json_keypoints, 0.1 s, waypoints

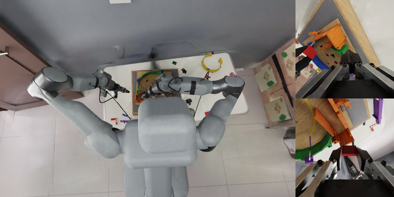R 336 85 203, 5 58 -81, -83 48 29, 32. L 382 174 178, 5 -53 -85, 48 76 -44, 0. Camera -43 50 1316, 31 -1 -95, -5 -100 0
{"right": {"points": [329.8, 15.3, 300.9, 357.2, 72.4, 195.8, 314.7, 97.3, 210.8]}, "left": {"points": [376.2, 237.5, 280.1, 387.1, 182.1, 173.7, 377.6, 166.9, 182.6]}}

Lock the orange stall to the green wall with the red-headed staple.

{"right": {"points": [348.0, 22.6, 302.7, 362.8, 84.8, 200.7, 344.7, 92.3, 204.5]}, "left": {"points": [376.5, 237.7, 279.6, 387.3, 182.2, 173.3, 377.8, 167.0, 182.1]}}
